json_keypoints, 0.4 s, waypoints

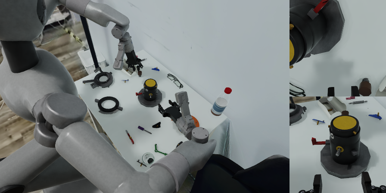R 417 -235 185, 23 92 -31, 97 -24 -1, 50. L 468 70 172, 18 -19 -97, -49 83 -25, 21. Camera 21 -565 878, 39 49 -78, 78 -63 0
{"right": {"points": [389.6, -346.1, 221.7, 383.1, -226.7, 185.0, 451.4, -243.9, 184.5]}, "left": {"points": [446.8, 92.5, 287.7, 458.2, 86.8, 166.7, 478.3, 52.7, 177.1]}}

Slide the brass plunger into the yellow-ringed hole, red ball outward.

{"right": {"points": [389.6, -346.0, 221.7, 383.1, -226.7, 185.0, 451.3, -243.8, 184.5]}, "left": {"points": [504.0, 210.5, 241.6, 503.1, 225.7, 120.8, 513.7, 185.2, 122.9]}}
